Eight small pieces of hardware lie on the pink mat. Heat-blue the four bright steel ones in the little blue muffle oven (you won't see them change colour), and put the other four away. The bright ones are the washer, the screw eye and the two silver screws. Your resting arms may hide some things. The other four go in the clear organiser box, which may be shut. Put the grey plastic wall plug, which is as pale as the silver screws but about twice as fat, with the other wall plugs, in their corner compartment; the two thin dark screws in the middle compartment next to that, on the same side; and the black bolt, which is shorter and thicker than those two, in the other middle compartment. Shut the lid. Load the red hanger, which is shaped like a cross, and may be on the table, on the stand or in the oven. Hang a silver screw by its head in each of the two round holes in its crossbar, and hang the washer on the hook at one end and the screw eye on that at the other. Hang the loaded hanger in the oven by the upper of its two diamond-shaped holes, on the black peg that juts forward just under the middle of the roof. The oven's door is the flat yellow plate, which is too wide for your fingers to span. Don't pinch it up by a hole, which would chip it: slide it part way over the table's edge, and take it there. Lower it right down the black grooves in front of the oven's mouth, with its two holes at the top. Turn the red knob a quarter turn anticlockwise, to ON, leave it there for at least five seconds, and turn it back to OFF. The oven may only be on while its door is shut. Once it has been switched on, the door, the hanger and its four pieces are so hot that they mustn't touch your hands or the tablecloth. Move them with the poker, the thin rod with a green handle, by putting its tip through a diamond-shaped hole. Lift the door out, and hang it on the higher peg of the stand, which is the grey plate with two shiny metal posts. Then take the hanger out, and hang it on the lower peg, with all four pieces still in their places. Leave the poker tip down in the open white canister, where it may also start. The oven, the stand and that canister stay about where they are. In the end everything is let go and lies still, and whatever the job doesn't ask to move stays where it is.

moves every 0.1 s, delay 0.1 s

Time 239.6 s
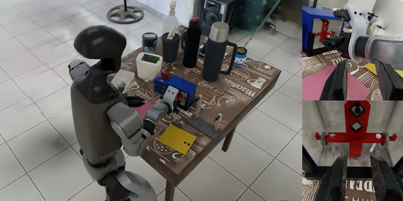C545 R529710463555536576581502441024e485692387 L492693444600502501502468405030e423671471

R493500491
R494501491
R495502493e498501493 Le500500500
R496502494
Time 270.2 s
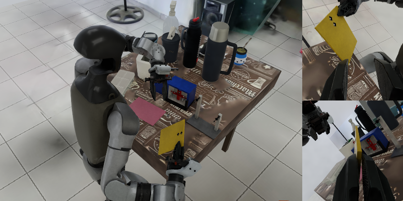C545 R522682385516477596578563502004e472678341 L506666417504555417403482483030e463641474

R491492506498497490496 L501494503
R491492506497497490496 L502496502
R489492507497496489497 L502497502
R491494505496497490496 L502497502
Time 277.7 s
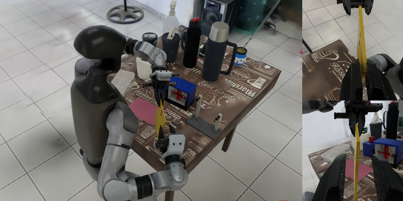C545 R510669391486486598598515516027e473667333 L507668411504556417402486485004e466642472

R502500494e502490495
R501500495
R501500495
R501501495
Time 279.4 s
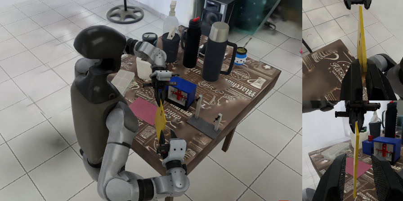C545 R511670387487486598598515515027e474662331 L507668411504556417402486485004e465642472

R492509507495498502500 L504501515500492498496
R492508507495497501500 L503500512500494499496
R492508506495497501500 L504500512500495499496
R492508506495497502500 L504500513500494498496
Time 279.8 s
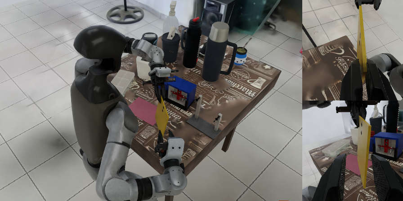C545 R509672388487490599597517515027e473662331 L508668416512556418404487477004e462643474

R491509506495497502500e503491497 L504501515500493498496
R491509507495497502500e504490497 L505500515500493497496
R491508507496497501500 L505500514500493497496
R492506506496498500500 L505500513500494498496
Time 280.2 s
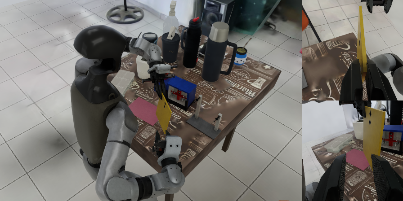C545 R507675390485495599596521516027e473659330 L509669422520555419406488468004e458643476

R493506505496497500500 L504500514501494498496
R493506505496497501500 L505500514501493498496
R494506505497497501500 L505500516501492497496
R493506505497497501500 L505500516500493497496
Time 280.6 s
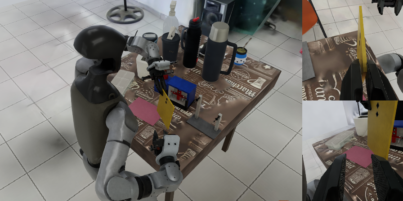C545 R505676392484499599596522516027e473659330 L511669427528555422409489460004e455643477

R493506504496497501500 L505500516500493497496
R494506504496497501500e504494498 L505500514500494498496
R494505504497498501500 L505500515501493498496
R495504503 L506500516501492497496
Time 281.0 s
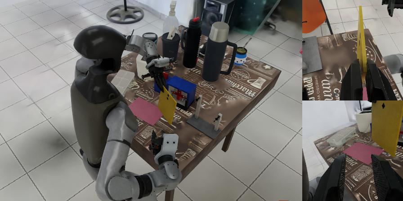C545 R503678393482502598595525517027e474658330 L512669432535555424412490453004e452644478

R495503503498498500500 L506500517501492497496
R495503503 L506500516500493497496
R495503503498498501500 L506500516500493497496
R495504503 L506500516501493498496
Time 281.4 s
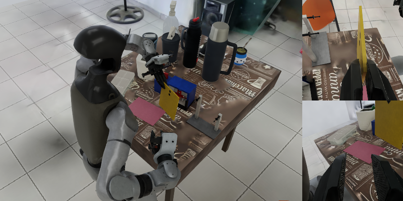C545 R503679394482504598595525517027e474657330 L513670437542554427416492446004e449644479

R496503502 L505499516501493498496
R497502501 L505500517501492498496
R498501501 L506500518501492497496
R498501501 L506500517501492497496
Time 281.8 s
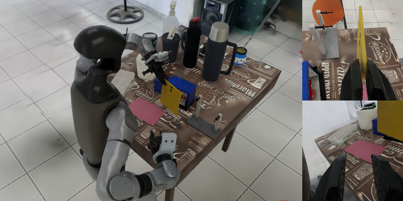C545 R502680394481504598595526517027e474657330 L514670444550554432422493438004e446644479

R498501501 L506499517501492497496
R498501501 L505499515501493498496
R498501501 L505499515500493498496
R498501501 L505499516500493498496
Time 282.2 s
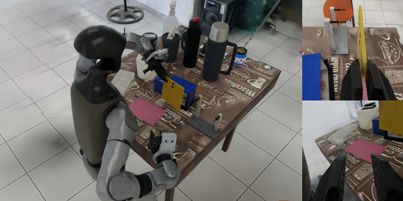C545 R502680394481505598595526517027e474657330 L516670449556553437428495431004e444645480

L505499517500493497496
Re503496499 L505499515500493497496
Re503496499 L505499513500494498496
L504498512501495498496
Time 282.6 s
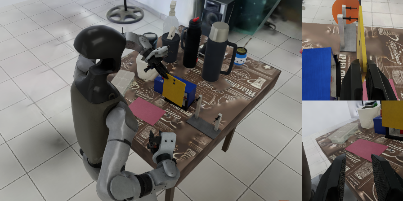C545 R501680394480505598595526518027e475657329 L517671454562552442433496426004e443645480

L504498512501495498496
L504499511501495498496e498506500
L504499511500495498496e499506500
L504499510501496498496
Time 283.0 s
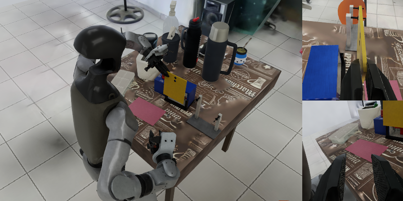C545 R501680394480505598595526518027e475657329 L518671457566551445438496422004e442646480

L503498507501497498496
L503500506
L503500506
L504500507
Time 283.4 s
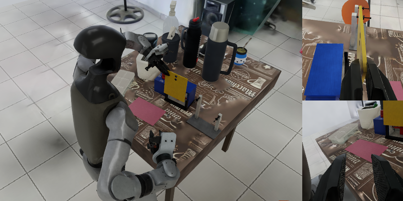C545 R501680394480505598595526518027e475656329 L519671460568551447440497420004e442647480

L504501505
L504502505
L504502505
L504502505
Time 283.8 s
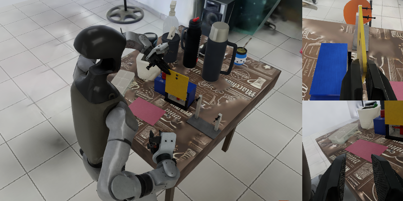C545 R501680394480505598595526518027e475656329 L520671461569550447441497420004e443647480

L504502505
L504501505
L504501505
L504501505
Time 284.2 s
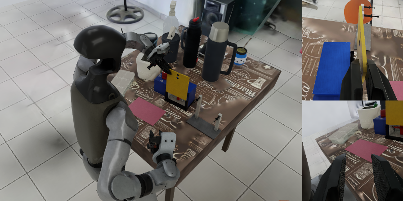C545 R501680394480505598595526518027e475656329 L521672463569550447441496419004e444648480

L504500504
L503500503
L502499501
hold
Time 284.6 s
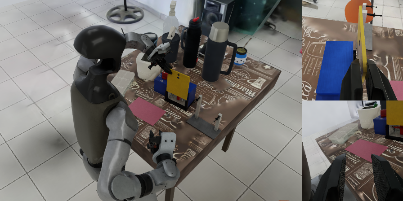C545 R501680394480505598595526518027e475656329 L522673464569550448441496419004e445648480

hold
hold
hold
L501501501502500499496
L501502502
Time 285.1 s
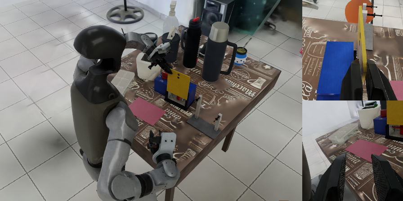C545 R501680394480505598595526518027e475656329 L522673464569550448441497419004e445648480

L500504503502500499496
L500504503
L500505502
L500506502
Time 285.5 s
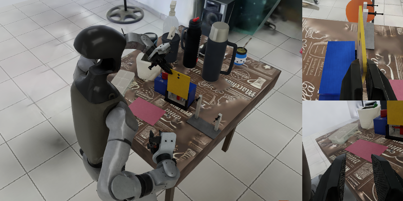C545 R501680394480505598595526518027e475656329 L522673465569551448440500420004e445649480

L500507501
L499507501
L499507500
L500507500
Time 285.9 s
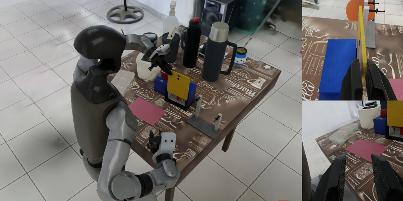C545 R501680394480505598595526518027e475656329 L522675465569551449440500420004e445649480

L500507501
L500507500
L499507500
L499507500
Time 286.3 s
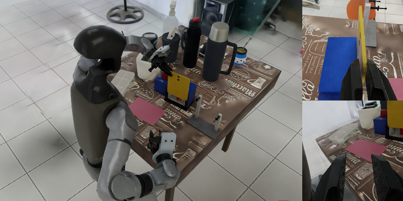C545 R501680394480505598595526518027e475656329 L522677465569551449441500419004e445650479

L500507500
L500507500
L500508500
L499507500
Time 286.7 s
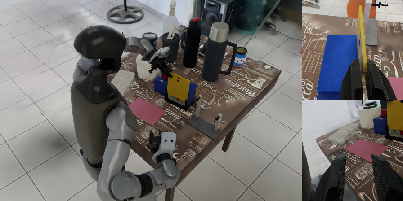C545 R501680394480505598595526518027e475656329 L522679465569551449441500419004e445651479

L499507500
L499507500
L500507500
L500507500
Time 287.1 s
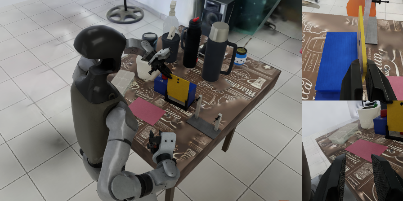C545 R501680394480505598595526518027e475656329 L522681465569551449441500419004e445652479

L499507500
L499507500
L499507500
L500507500
